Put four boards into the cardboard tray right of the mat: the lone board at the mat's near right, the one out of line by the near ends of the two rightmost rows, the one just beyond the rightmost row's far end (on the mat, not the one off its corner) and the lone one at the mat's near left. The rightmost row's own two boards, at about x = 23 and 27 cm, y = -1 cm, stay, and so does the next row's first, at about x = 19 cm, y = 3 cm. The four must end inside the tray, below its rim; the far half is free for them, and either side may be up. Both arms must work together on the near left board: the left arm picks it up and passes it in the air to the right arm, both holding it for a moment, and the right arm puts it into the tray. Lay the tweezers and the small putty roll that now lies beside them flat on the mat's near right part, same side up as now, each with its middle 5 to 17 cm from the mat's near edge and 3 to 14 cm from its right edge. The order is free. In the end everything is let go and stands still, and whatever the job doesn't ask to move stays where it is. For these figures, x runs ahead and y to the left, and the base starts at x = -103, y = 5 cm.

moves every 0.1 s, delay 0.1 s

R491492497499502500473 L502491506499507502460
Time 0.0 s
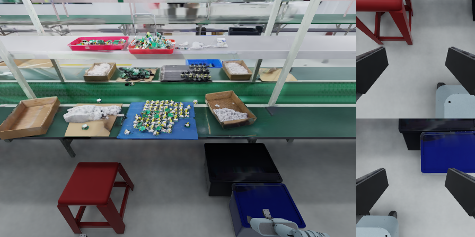C540 R598731333498587550600502500088e604650207 L399739309500588548600499501087e391646189 E500540

R483489488497503500472 L501485508496513503460
R469478484496505500489 L501472517494521506466
R461470481495507500500 L503463523493528508484
R455467482495507501500 L503458528494530508493
R456467481495507501500 L502458528494531508500
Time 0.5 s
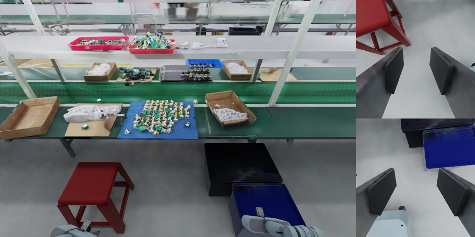C540 R581716327503590544599502489062e590650206 L402722319509593537590508458037e373644207 E500540

R455465481495507501500 L502458528493531508500
R455466481495507500500 L502457529493530508500
R454466482495507500500 L502456530494530508500
R454466482495507501500 L502456530494530508500
R454465482495507501500e476495514 L503456530493530508500
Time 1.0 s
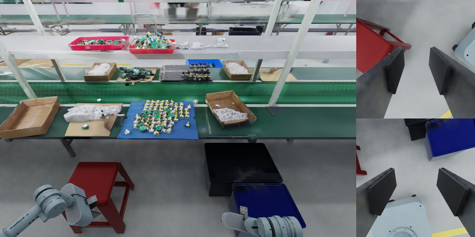C540 R556696317507593535596502474062e568646208 L406699333511598518548510413037e356633243 E500540

R454465482495507501500e482496519 L503456530493530508500
R458466484495507500500 L503457529494529508500
R458467484495507500500 L503458529494528508500
R467475488496505500500e489496520 L502468522495520506500
R477484491497503500500e505502521 L501477515497513503500
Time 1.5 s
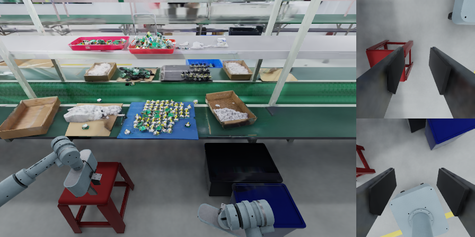C540 R535678309509596526592502461062e555642215 L407680346502600504499504400036e356618272 E500540

R494494497 L500491505498506502500
R500501498 L498499501
R502503497 L497502498
R502503497 L497502498
R501502498 L497502497
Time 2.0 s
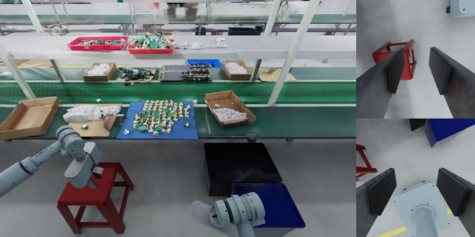C540 R531675308510596525591501460062e556643220 L408675349500600502490502400036e359614278 E500540

R500502499 L497501497
L498501499
hold
hold
E500610
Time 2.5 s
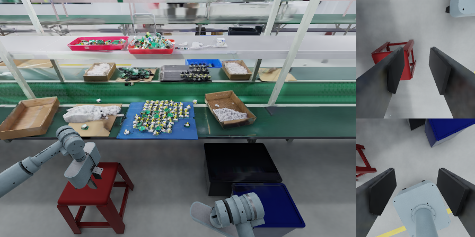C540 R532675308510596525591501460062e556643220 L408676349500600501490501400036e359614278 E500542

E500610
E500563
E500515
hold
hold
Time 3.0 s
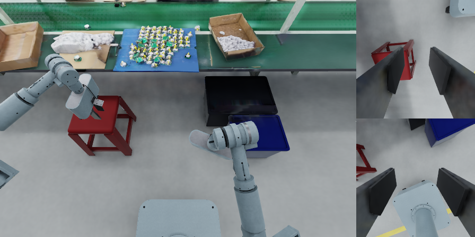C561 R530670306510596524591501459062e554637219 L407670348500600501490501401036e357608278 E500562

B505500500
B510500501
B515500501
B518500501
B519500501
B519499501
B519499502
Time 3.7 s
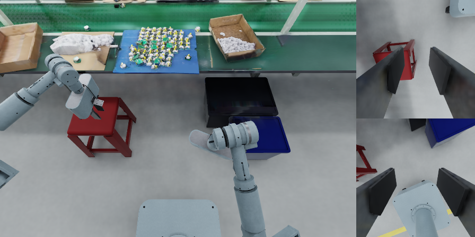C561 R533669306510596524591501459062e557636218 L410669347500600501490501401036e360607276 E500562

B520499502
B520499502
B520499502
B520499501
B520499501
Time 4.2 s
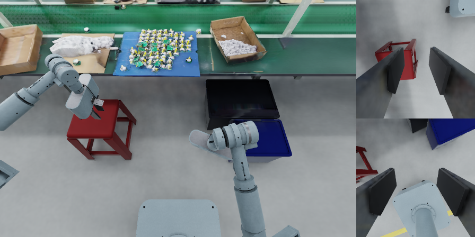C561 R533666309510596524591501460062e557634221 L410667349500600501490501400036e360605279 E500562

B519499501
B519499501
B519499502
B520499502
B520499502
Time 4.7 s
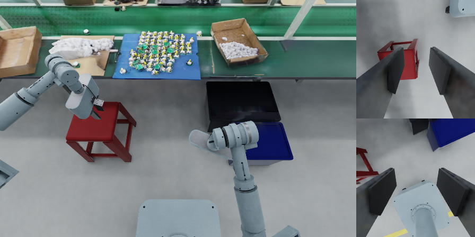C562 R532671305510596524591501458062e555638217 L409671347500600501489501401036e358609276 E500562

B520499502
B520499501
B520499501
B520499501
B519499502
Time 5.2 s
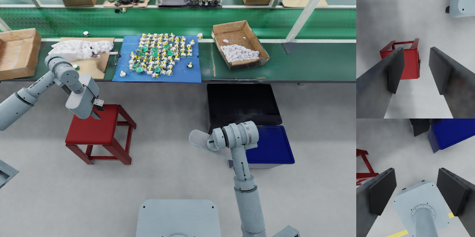C562 R531671305510596524591501458062e554638217 L408671347500600501489501401036e358609277 E500562

B519499502
B519499502
B520499501
B520499501
B520499501
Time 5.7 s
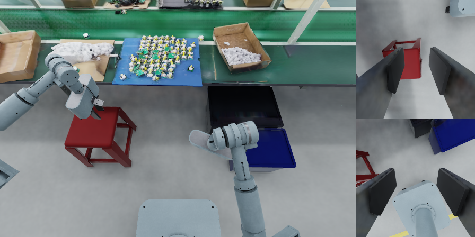C563 R531672306510596524591501459062e554639218 L407672347500600501490501401036e358610277 E500562

B520499501
B519499502
B519499502
B519499502
B520499502
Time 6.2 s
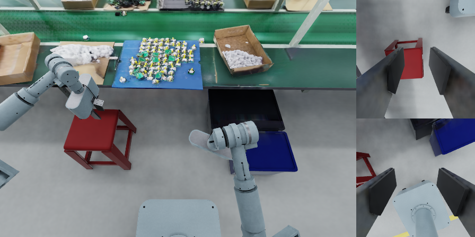C561 R534672308510596524591501460062e558639221 L410672349500600501491501400036e361610278 E500562

B520499501
B520499501
B520499501
B520499502
B519500502
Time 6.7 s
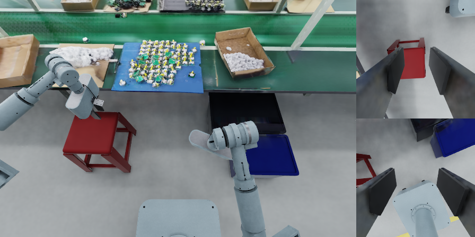C562 R535671308510596524591501459062e559638220 L412671349500600501490501401036e362609278 E500562

B519500502
B519500501
B520500501
B520500501
B520500502
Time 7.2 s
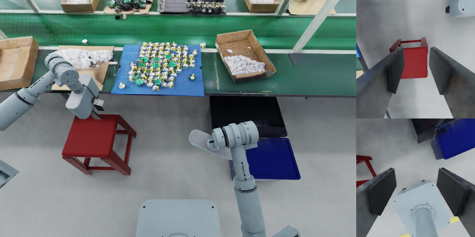C563 R535672304510596524591501459062e559639216 L412672345500600501490501401036e362610274 E500562

B520500502
B520500502
B520500501
B520500501
B519500501
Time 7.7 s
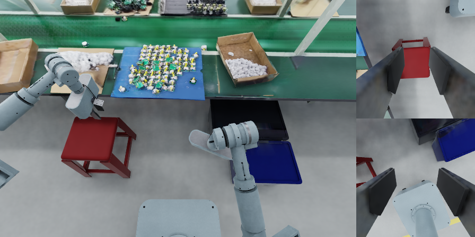C561 R535671306510596524591501458062e557638218 L412671348500600501489501401036e361609278 E500562

B519500502
B519500502
B519500502
B520500501
B520501501
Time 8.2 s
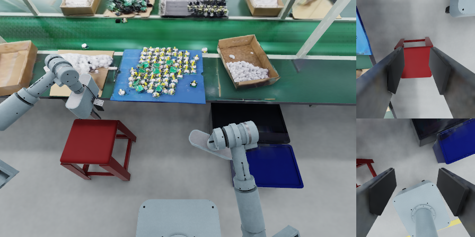C562 R532672307510596524591501460062e556639219 L408672347500600501490501400036e359610277 E500562

B520501502
B520501502
B520501502
B520501501
B519501501
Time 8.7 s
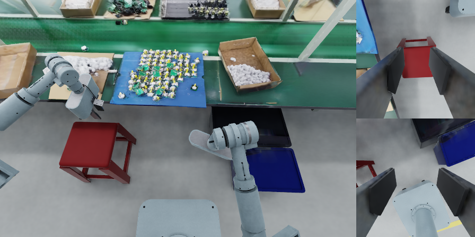C562 R532670306511596524591501458062e554638218 L409670350500600501488501401036e358609280 E500562

B519501501
B519501502
B520500502
B520500502
B520500501
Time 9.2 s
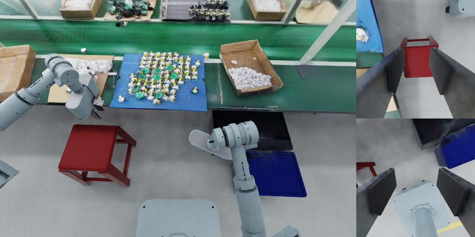C562 R536673303510596524591501459062e560641216 L413674345500600501490501401036e363612275 E500562

B520501501
B520501501
B520501501
B520501502
B519501502
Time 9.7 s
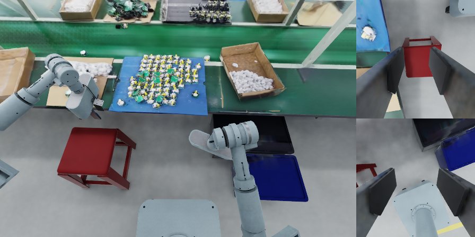C562 R533669306510596524591501459062e557636218 L410669348500600501490501401036e360607277 E500562

B519501502
B519501501
B520501501
B520501501
B520501502
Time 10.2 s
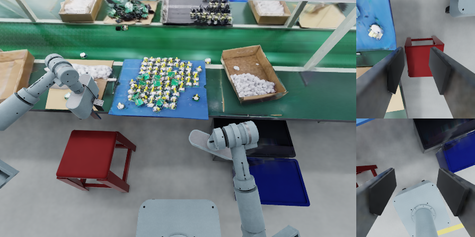C562 R531673305511596524591501458062e553641217 L408674348500600501489501401036e357612278 E500562

B520500502
B520500502
B519500502
B520501501
B519501501
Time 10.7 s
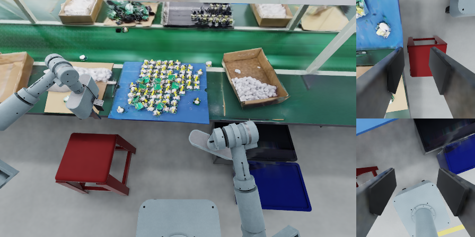C562 R531670305510596524591501459062e555637218 L408670347500600501490501401036e358608276 E500562

B520501501
B520501502
B520501502
B520501502
B519501501
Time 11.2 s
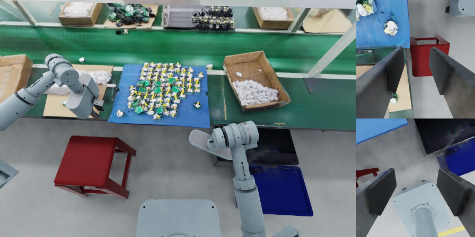C561 R533667307510596524591501459062e557634219 L410667348500600501490501401036e360605278 E500562

B519501501
B519501501
B520501502
B520501502
B520501501
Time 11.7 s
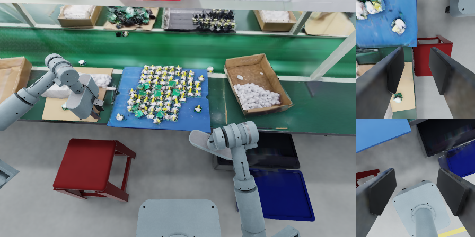C562 R532670306510596524591501459062e555637218 L409670348500600501490501401036e359608278 E500562

B520500501
B520500501
B520500502
B520501502
B519501502
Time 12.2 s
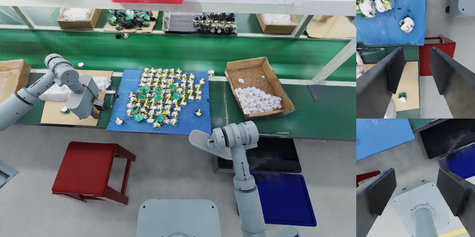C562 R532670306510596524592501460062e557637218 L408670346500600501491501400036e359608274 E500562

B519501502
B519501501
B520501501
B520501501
B520501502
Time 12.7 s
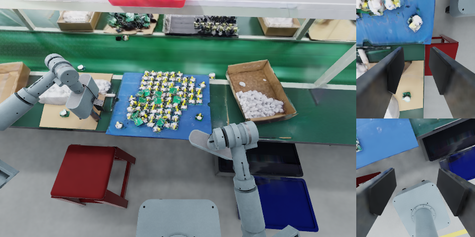C562 R529670306510596524591501459062e553637218 L406670348500600501489501401036e356608278 E500562

B520501502
B520501502
B520501501
B520501501
B519500501
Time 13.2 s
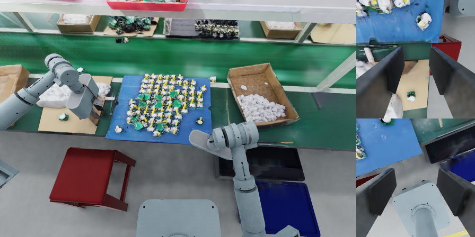C562 R533671308510596524591501459062e556638220 L409671349500600501490501401036e359609278 E500562

B519500502
B519501502
B520501502
B520501501
B520501501
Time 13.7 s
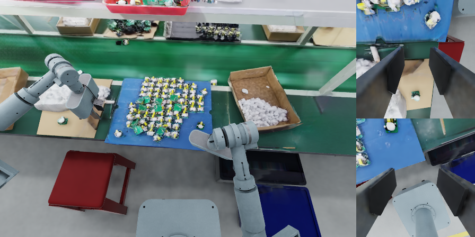C562 R533670307510596524591501459062e557637219 L409670348500600501490501401036e360608277 E500562

B520501501
B520501502
B520501502
B520501502
B519500501
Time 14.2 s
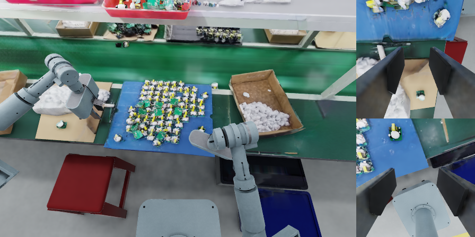C562 R532671306510596524591501460062e556638218 L408671347500600501490501400036e359609276 E500562

B519500501
B519500502
B520501502
B520501502
B520501502
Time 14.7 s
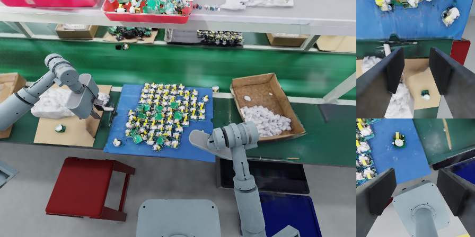C562 R538670311510596524591501459062e562637223 L415670352500600501490501401036e365608282 E500562

B520501501
B520501501
B520501501
B520501501
B519501502
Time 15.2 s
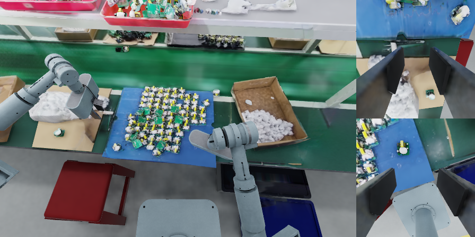C562 R530671308510596524591501459062e553638220 L407671349500600501490501401036e357609279 E500562

B519501502
B519501502
B520501501
B520501501
B520500501
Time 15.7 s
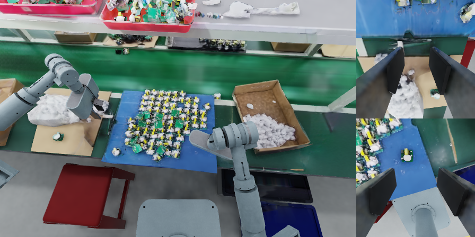C562 R533667305510596525592501461062e558634218 L409667344500600501492501400036e360605273 E500562

B520500501
B520500502
B520501502
B520501502
B520501501
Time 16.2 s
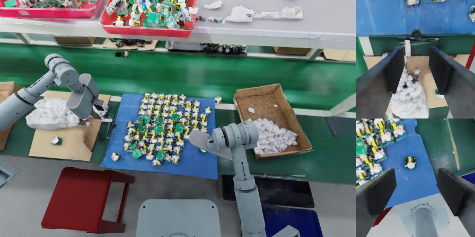C561 R529667309510596524591501459062e552634221 L405667351500600501490501401036e356605280 E500562

B514501501
B509501501
hold
hold
hold
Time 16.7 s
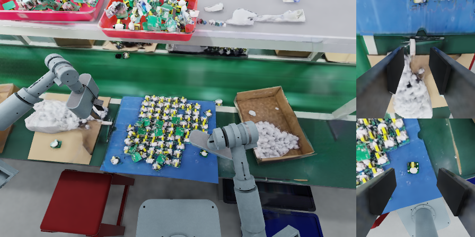C562 R526668304510596524591501459062e552636217 L402668345500600501490501400036e353607274 E500562

hold
R500511502 L499512502
R500523505 L498523503
R500536507500499501500e527510505 L497536504500501499500
R500546509e533512508 L496546506
R503537508 L496538503
R502526505 L497526502
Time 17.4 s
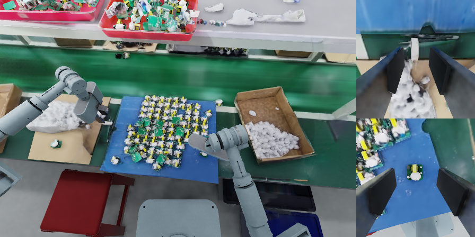C562 R532689311510597524591501459062e565643221 L407689352501600501489501401036e361614276 E500562

R500513502 L499512501
R500503499e508502504 L500503500
Re507502504
R501500502
hold
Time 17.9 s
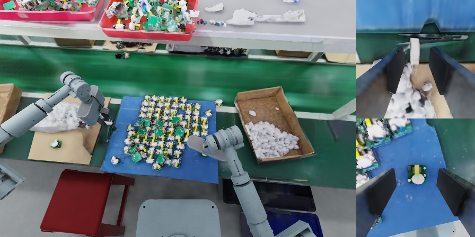C562 R531694312509597524592502460062e567644222 L407694352501600501489501401036e362616276 E500562

hold
R501506501 L501508501499502500500
R502512502500499500500 L501517502
R502514501 L501517502
R502513500e514504505 L501516501
R501512500e515504507 L500514500
